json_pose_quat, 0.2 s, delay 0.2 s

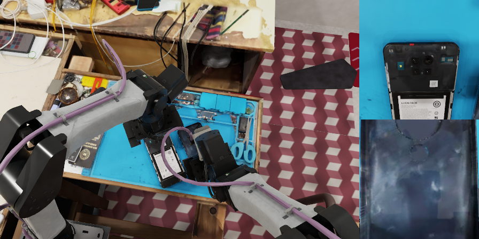R 260 -69 25, 42 25 -87, 52 -85 0, 76. L 292 69 79, 0 -1 -100, 52 -85 0, 88. Camera 53 -37 798, 37 6 -93, 16 -99 0
{"right": {"position": [0.260, -0.069, 0.025], "rotation": [0.068, -0.931, -0.262, -0.243], "gripper": 0.076}, "left": {"position": [0.292, 0.069, 0.079], "rotation": [0.003, 0.962, 0.273, -0.003], "gripper": 0.088}}

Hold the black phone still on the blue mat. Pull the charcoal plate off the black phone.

{"right": {"position": [0.256, -0.071, 0.022], "rotation": [0.064, -0.934, -0.260, -0.235], "gripper": 0.090}, "left": {"gripper": 0.090}}
